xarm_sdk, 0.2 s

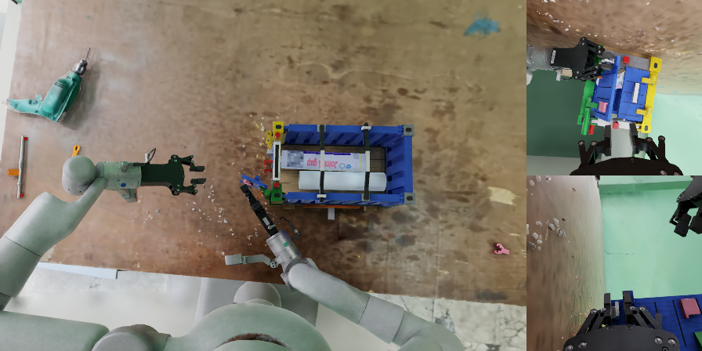R 345 92 68, 74 68 0, 0 0 100, 16. L 355 199 182, 20 -87 -45, 92 32 -22, 23. Camera 265 32 1150, 12 2 -99, 16 -99 0
right.set_servo_cartesian([345.3, 91.6, 68.3, 90.1, -0.3, 132.5])
right.set_gripper_position(188)
left.set_servo_cartesian([354.6, 199.2, 181.6, -153.5, 59.9, 132.5])
left.set_gripper_position(272)

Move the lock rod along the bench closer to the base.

right.set_servo_cartesian([342.8, 89.0, 68.3, 90.0, -0.4, 132.5])
right.set_gripper_position(192)
left.set_servo_cartesian([358.1, 226.5, 170.1, -151.0, 55.8, 137.6])
left.set_gripper_position(286)
